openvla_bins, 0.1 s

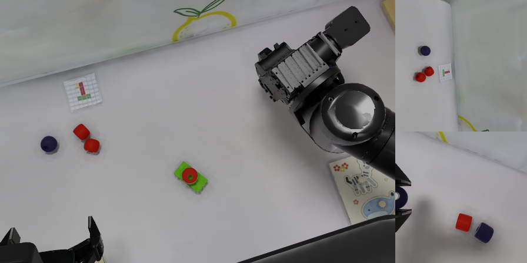R 132 -93 877, -7 -1 100, 60 80 5, 30. L -215 133 743, -11 -66 74, 99 -14 3, 107. Camera 928, 0 -19 -98

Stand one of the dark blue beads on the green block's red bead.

120 138 124 137 129 107 0 128 128 128 128 128 128 255
